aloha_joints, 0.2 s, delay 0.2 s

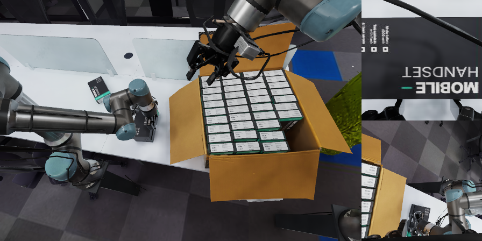R joints 136 -64 43 -80 -57 25, 281 69 504, -28 50 -82, -32 76 57, 71. L joints 32 -84 128 -134 -90 26, 339 330 62, 0 0 -100, 99 11 0, 72. Camera -62 20 879, 46 18 -87, 19 -98 -10
[0.560, -1.461, 2.232, -2.339, -1.573, 0.451, 0.82, 2.374, -1.122, 0.756, -1.401, -0.995, 0.444, 0.81]

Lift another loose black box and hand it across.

[0.593, -1.506, 2.292, -2.353, -1.573, 0.485, 0.82, 2.374, -1.122, 0.756, -1.401, -0.995, 0.444, 0.81]
